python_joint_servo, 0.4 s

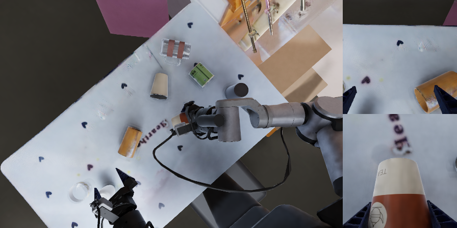R joints -37 -45 43 -107 -48 70 -109, 384 -110 75, 26 34 -90, 94 -32 15, 70. L joints 8 6 -2 -141 -1 67 83, 407 244 210, 85 4 -52, 5 -100 -1, 98. Camera 407 -54 930, 4 -3 -100, -65 -76 0
right.servo_j([-0.640, -0.782, 0.752, -1.867, -0.830, 1.219, -1.894])
right.gripper.move(0.070)
left.servo_j([0.145, 0.107, -0.039, -2.460, -0.019, 1.166, 1.444])
left.gripper.move(0.098)

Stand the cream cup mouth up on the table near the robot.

right.servo_j([-0.733, -0.602, 0.814, -1.911, -0.651, 1.563, -1.482])
right.gripper.move(0.029)
left.servo_j([0.395, 0.027, -0.183, -2.402, -0.333, 0.877, 1.237])
left.gripper.move(0.091)
